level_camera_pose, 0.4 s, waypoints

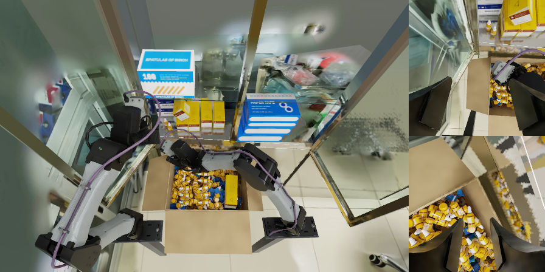R -114 946 505, -52 65 55, 45 -34 82, 40. L -217 650 448, -2 56 83, 100 2 1, 87. Camera 958, 0 83 55, 100 0 0
R472736376448565555545466582040 L446662362498556583600502501087

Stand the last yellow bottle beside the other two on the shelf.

R477759378471592527516477596041
